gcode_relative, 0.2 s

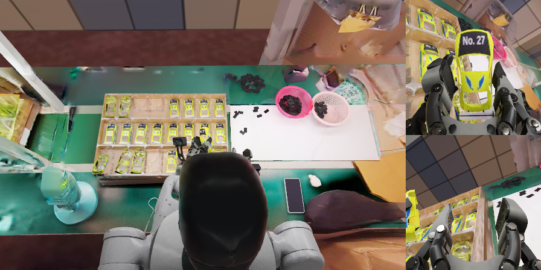R 408 -164 193, 98 -2 22, 7 -91 -41, 67. L 453 -2 213, 87 -48 -14, -27 -68 69, 53. Camera 29 29 1281, 39 -2 -92, -3 -100 1

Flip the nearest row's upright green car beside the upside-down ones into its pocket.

T1 G91 G1 X1.8 Y20.5 Z13.8 A15.6 B-2.1 C5.1 S67.6
T2 G91 G1 X17.2 Y-20.6 Z13.5 A-13.0 B-0.1 C-5.2 S12.6
